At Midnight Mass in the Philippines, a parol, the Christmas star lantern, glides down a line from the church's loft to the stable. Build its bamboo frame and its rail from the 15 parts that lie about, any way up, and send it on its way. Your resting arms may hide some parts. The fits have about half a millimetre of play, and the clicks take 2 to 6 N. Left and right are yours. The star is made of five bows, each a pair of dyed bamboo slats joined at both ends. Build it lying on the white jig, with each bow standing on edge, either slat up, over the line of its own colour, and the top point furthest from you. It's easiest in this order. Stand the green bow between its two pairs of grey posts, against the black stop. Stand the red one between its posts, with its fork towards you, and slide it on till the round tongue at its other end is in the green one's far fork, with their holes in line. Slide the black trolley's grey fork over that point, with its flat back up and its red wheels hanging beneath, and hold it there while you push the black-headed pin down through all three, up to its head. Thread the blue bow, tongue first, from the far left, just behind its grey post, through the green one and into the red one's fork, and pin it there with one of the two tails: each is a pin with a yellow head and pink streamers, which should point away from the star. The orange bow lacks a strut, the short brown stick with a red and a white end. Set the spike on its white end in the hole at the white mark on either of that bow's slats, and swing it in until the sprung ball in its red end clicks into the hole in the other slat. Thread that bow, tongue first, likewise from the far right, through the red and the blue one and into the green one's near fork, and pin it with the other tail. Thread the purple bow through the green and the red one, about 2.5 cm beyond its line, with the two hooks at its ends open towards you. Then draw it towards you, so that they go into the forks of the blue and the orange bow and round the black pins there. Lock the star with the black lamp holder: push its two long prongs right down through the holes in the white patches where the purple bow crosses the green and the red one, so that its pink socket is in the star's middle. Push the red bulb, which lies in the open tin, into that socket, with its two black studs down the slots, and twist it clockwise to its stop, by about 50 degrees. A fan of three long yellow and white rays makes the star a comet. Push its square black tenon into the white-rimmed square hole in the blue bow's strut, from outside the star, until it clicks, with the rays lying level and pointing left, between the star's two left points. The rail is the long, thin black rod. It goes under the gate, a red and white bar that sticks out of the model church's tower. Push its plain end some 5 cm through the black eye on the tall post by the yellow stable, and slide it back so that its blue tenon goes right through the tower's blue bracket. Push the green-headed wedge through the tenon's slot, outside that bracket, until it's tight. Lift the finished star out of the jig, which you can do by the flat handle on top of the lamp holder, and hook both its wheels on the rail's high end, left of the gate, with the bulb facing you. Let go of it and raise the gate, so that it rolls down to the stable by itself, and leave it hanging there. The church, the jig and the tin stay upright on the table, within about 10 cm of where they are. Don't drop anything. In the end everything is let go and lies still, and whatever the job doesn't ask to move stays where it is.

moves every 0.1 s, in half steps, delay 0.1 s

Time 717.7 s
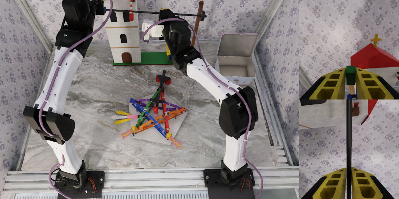C561 R506644427474496596510400498006 L444617424498502600600510502013

L506504503
L504504502
L503502500
hold
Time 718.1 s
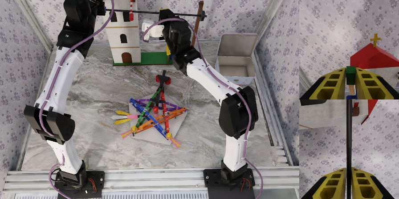C561 R506644427474496596510400498006 L445619425498502600599511502013

L499492496
L499492496
L499496496
hold
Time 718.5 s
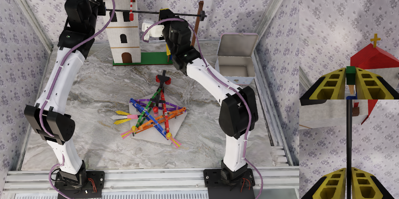C561 R506644427474496596510400498006 L445618425497500600599511503013

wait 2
L501504501
L501504501
L501508501
L503510500
L503512500
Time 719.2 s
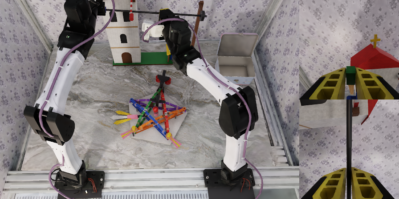C561 R506644427474496596510400498006 L445619424497500600599511503013

L501508499
L500504497
L499500496
L500496494
